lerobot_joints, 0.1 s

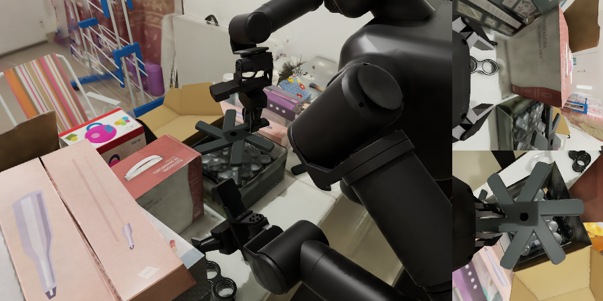R joints -94 -31 106 -100 -110 74 -24, 380 -126 191, 3 -4 -100, 89 -46 4, 36. L joints 56 17 2 -140 10 26 3, 250 224 131, 79 -13 -60, -17 -99 -1, 107. Camera -123 629 830, 48 -60 -64, -78 -62 0
{"right_j1.pos": -93.9, "right_j2.pos": -31.3, "right_j3.pos": 105.9, "right_j4.pos": -99.5, "right_j5.pos": -109.6, "right_j6.pos": 73.8, "right_j7.pos": -24.3, "right_grip.pos": 34, "left_j1.pos": 55.7, "left_j2.pos": 16.6, "left_j3.pos": 2.2, "left_j4.pos": -140.4, "left_j5.pos": 10.0, "left_j6.pos": 26.2, "left_j7.pos": 2.7, "left_grip.pos": 100}

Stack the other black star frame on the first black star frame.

{"right_j1.pos": -93.7, "right_j2.pos": -35.8, "right_j3.pos": 105.9, "right_j4.pos": -104.6, "right_j5.pos": -110.0, "right_j6.pos": 73.0, "right_j7.pos": -25.9, "right_grip.pos": 0, "left_j1.pos": 55.7, "left_j2.pos": 16.6, "left_j3.pos": 2.2, "left_j4.pos": -140.4, "left_j5.pos": 10.0, "left_j6.pos": 26.2, "left_j7.pos": 2.7, "left_grip.pos": 100}
